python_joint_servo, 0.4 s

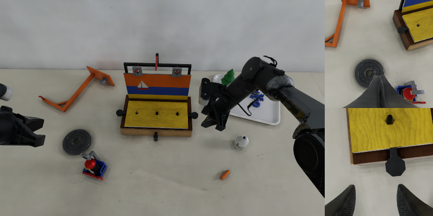R joints 7 131 -105 29 68 -87, 450 -146 77, -3 42 -91, 99 -11 -8, 46. L joints 6 68 -49 -25 40 40, 317 276 236, 61 -21 -77, -33 -95 0, 0. Camera 91 -20 628, 58 2 -81, 4 -100 0
right.servo_j([0.123, 2.294, -1.829, 0.507, 1.194, -1.512])
right.gripper.move(0.046)
left.servo_j([0.103, 1.194, -0.858, -0.437, 0.706, 0.702])
left.gripper.move(0.000)

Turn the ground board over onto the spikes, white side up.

right.servo_j([0.115, 2.345, -1.916, 0.576, 1.210, -1.626])
